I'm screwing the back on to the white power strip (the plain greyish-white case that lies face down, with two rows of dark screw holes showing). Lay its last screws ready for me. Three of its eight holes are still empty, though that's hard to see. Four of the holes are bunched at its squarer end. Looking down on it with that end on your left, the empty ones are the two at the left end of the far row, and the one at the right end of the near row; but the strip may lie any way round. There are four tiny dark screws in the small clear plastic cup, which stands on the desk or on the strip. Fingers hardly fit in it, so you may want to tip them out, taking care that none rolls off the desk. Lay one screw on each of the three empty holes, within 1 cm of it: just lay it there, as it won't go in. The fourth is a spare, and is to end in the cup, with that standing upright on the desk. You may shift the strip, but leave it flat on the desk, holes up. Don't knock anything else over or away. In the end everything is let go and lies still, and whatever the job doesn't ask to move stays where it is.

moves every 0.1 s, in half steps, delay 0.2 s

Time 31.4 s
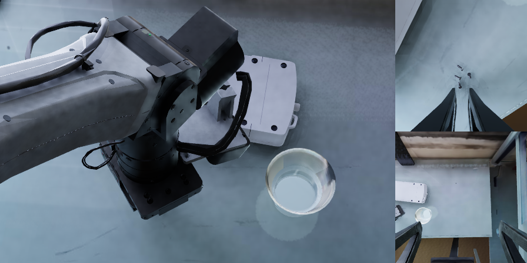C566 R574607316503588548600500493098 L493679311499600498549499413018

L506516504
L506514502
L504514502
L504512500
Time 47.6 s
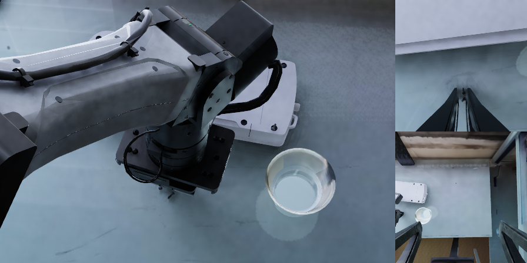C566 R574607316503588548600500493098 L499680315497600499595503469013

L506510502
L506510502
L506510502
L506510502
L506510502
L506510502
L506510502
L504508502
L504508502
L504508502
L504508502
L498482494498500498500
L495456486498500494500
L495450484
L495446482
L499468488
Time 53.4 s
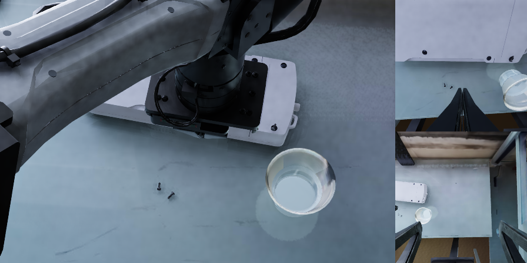C566 R574607316503588548600500493098 L507663323499600501599501483003

L533480514498492498500
L526474509500494496500
L518480503500496496500
L516486501
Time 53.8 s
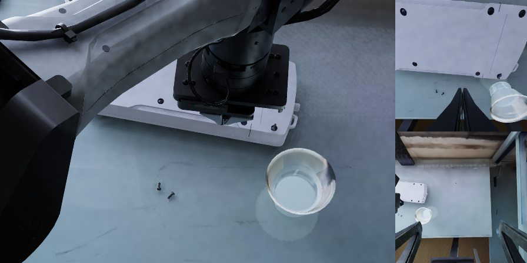C566 R574607316503588548600500493098 L512665328497600499599503489003

L514492499500496496500
L516494501
L518492503500496494500
L520494505502498494500
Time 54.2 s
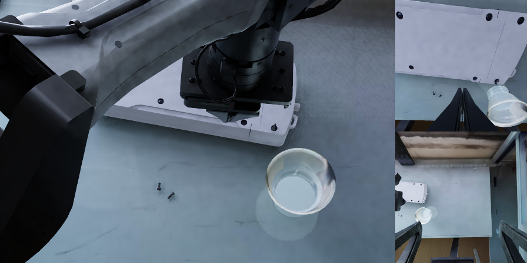C566 R574607316503588548600500493098 L513666328496600498600503492003

L520488507502498492500
L520482505504500492500
L520476505504500492500
L520476505504502492500
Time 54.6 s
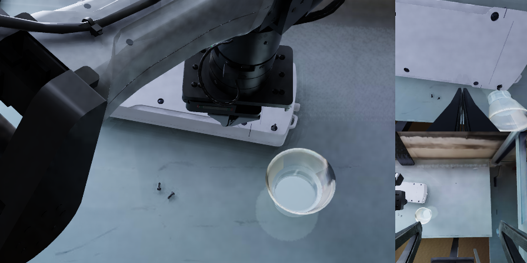C566 R574607316503588548600500493098 L513669328495600497600505493003

L518476503504502492500
L514478501502502492500
L514478501502502492500
L514478501502502492500
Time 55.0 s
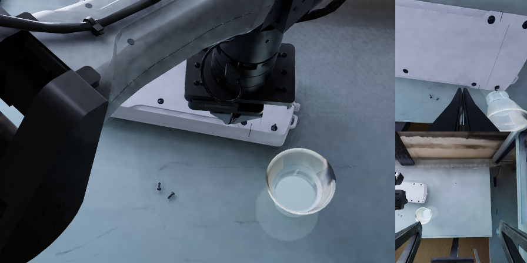C566 R574607316503588548600500493098 L514669329496600497600504493003

L514478501502502492500
L514478501502502492500
L514478501502502492500
L514478501502502492500
L512480501502502494500
L508484498
L504488498
L500490496
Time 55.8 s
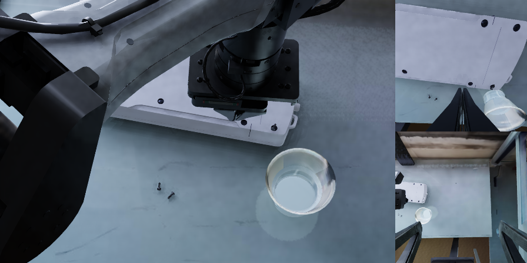C566 R574607316503588548600500493098 L515667330497600498600503493003

L500490498
L500490498
L500490498
L500490498
L500490498
L500490498
L498490498
L498490498
L498490498
L502496494
L509504488498500502500
L510512493
L508518496
L504526502
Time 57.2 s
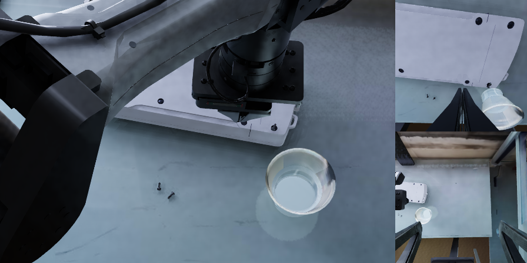C566 R574607316503588548600500493098 L516667329498600498600502492003

L500528504
L502534506
L504538506
L504540508
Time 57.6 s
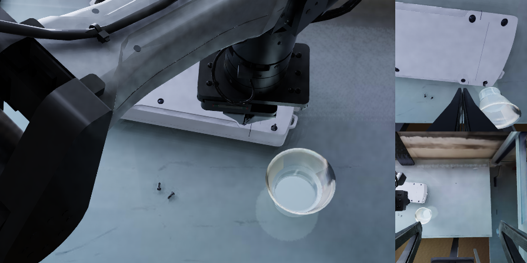C566 R574607316503588548600500493098 L517667328498600499600502491003

L504540508
L504534506
L502528506
L500524504
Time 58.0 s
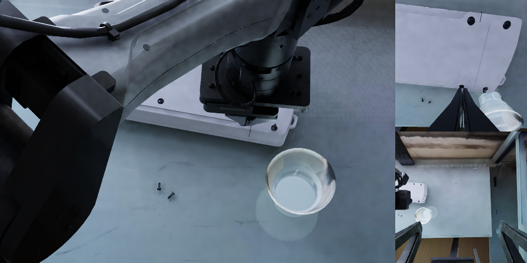C566 R574607316503588548600500493098 L518670329498600498600502491003

L500522504
L500522504
L500522502
L500522502
L500522502
L500522502
L500522502
L500520502
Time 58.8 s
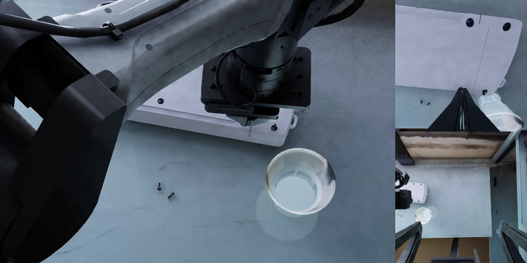C566 R574607316503588548600500493098 L518670329498600498600502492003

L498512502
L498510502
L498510502
L498510502
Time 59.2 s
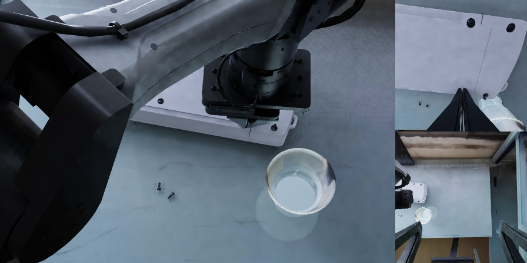C566 R574607316503588548600500493098 L518672329498600498600502492003

L498510502
L498510502
L498510500
L498510500
L498510498
L498510498
L498510498
L498510498500500502514
L498510498500500502509
L500510498
L500510498
L500510498
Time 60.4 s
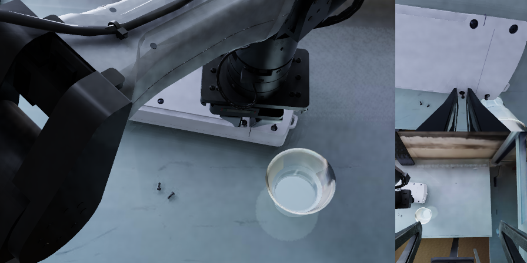C566 R574607316503588548600500493098 L518672330497600498600503493013

L500510498
L500510498
L500482498
L500454498
L496426494498496500500
L487400487500490500500
L458408464500486500500
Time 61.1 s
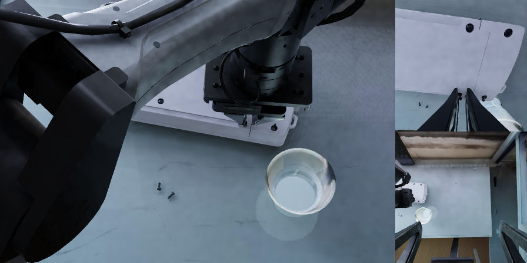C566 R574607316503588548600500493098 L519671331497600498600502493012

L433428444498486500500
L414436429500484500500
L444436455506490494500
L452440467511488491507
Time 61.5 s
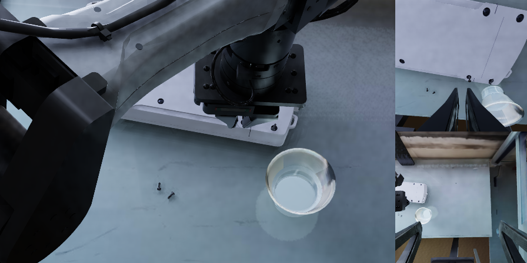C566 R574607316503588548600500493098 L513666325494600495600506498012

L448450467511488491507
L429458450508486492505
L448454465508488492500
L452460469511486491500
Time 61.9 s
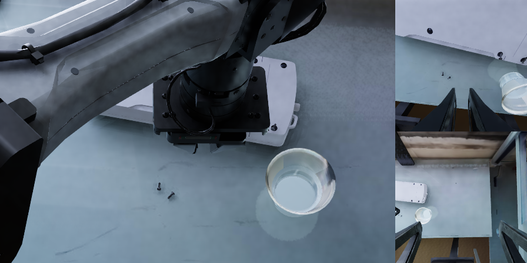C566 R574607316503588548600500493098 L504664317494600494600507503019

L450474469511484491500
L434486454508482492500
L459500478510482493500
L490508503513484491500
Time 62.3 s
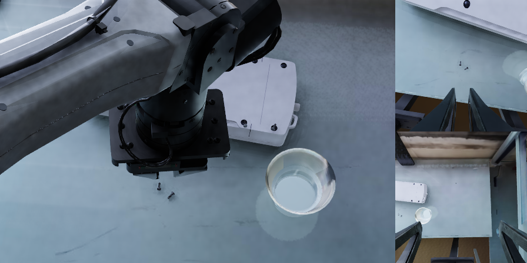C566 R574607316503588548600500493098 L495665311494600494599506510019

L509518519511486491500
L509520519508488492500
L505516514506490494500
L503510510504492496500
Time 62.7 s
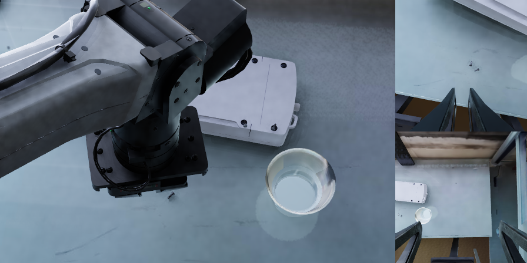C566 R574607316503588548600500493098 L492669309497600496598504518019

L503502510504494496500
L502500508504496496500
L500500506504496496500
L500498506
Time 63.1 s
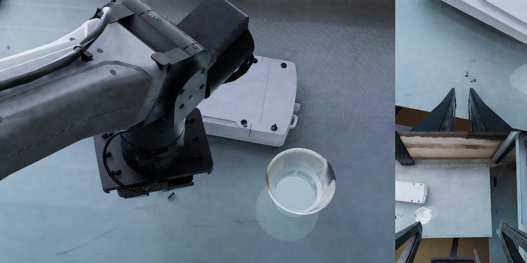C566 R574607316503588548600500493098 L494674311498600497598503521019

L500500504502496498500
L500496504
L496490502
L496484500
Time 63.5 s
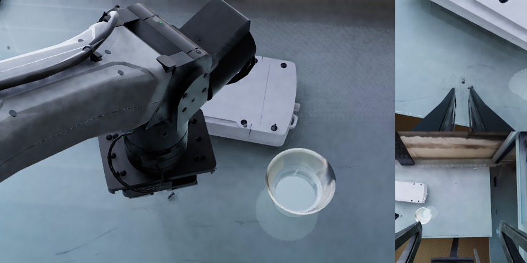C566 R574607316503588548600500493098 L495676312498600498597502522019

L494482500
L494482498
L494482498
L494482498
